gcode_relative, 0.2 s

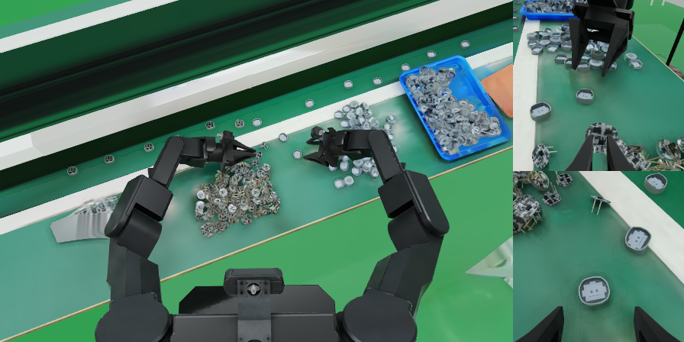R 535 -167 47, 19 73 -65, 97 -25 0, 49. L 509 6 90, 6 -97 -23, -99 -8 7, 10. Camera 27 -2 1226, 35 0 -94, -2 -100 0

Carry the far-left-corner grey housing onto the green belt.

T1 G91 G1 X-0.7 Y0.8 Z-0.7 A0.0 B0.0 C0.0 S49.5
T2 G91 G1 X0.0 Y0.0 Z0.0 A0.0 B0.0 C0.0 S8.8
